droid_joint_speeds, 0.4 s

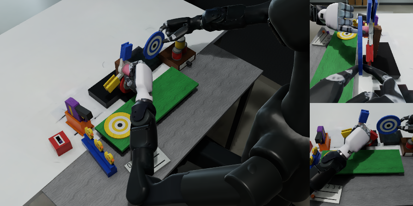R joints -75 -49 90 28 75 -8 5, 588 -132 198, -3 91 -41, 100 4 0, 4, tips 12 104 165, 13 130 182, -2 93 119, -22 96 123, -41 100 123. L joints -44 23 -41 8 113 3 7, 584 38 163, 88 -7 -48, 15 -90 40, 37, tips 30 103 166, 32 163 174, 30 105 106, 50 108 102, 68 113 99. Camera -67 579 1036, 43 -45 -78, -72 -70 0

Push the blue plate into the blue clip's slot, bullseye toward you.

[0.02, 0.00, -0.02, -0.01, -0.02, 0.01, -0.01, 1.00, 0.000, 0.000, 0.000, 0.000, 0.000, 0.000, 0.000, 0.000, 0.000, 0.000, 0.000, 0.000, 0.000, 0.000, 0.000, -0.01, 0.01, 0.00, -0.01, -0.01, -0.02, -0.01, 0.90, 0.000, 0.000, 0.000, 0.000, 0.000, 0.000, 0.000, 0.000, 0.000, 0.000, 0.000, 0.000, 0.000, 0.000, 0.000]
